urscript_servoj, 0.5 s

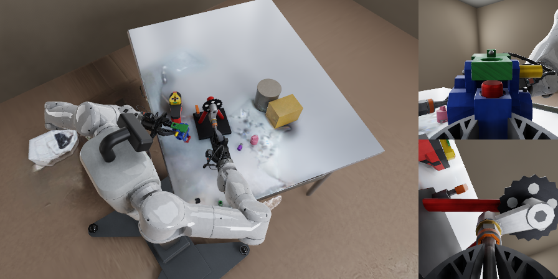R joints -20 -54 -35 -91 -7 -11 -42, 421 74 108, 38 92 0, 31 -13 94, 10. L joints -43 38 85 -104 -52 -41 -53, 264 187 135, 52 -85 12, -85 -53 -4, 25. Camera -6 -449 1199, 30 41 -86, 81 -59 0
servoj([-0.3436, -0.9346, -0.6041, -1.5874, -0.1249, -0.1976, -0.7335]) # right
rq_move(226) # right
servoj([-0.7487, 0.6718, 1.4767, -1.8106, -0.9027, -0.7146, -0.9254]) # left
rq_move(184) # left

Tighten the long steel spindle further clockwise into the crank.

servoj([-0.3436, -0.9346, -0.6040, -1.5873, -0.1249, -0.1994, -0.7307]) # right
rq_move(189) # right
rq_move(255) # left
